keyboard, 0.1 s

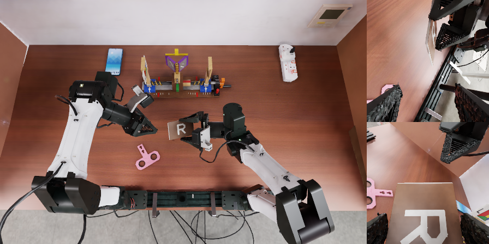R 0 699 203, -97 21 8, -7 -62 78, 65. L -108 651 199, 73 67 -13, 46 -63 -63, 51. Camera 903, 0 95 31, 100 0 0

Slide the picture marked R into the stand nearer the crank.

R> r2 s3 i1 q1 x41 L> d3 s2 k1
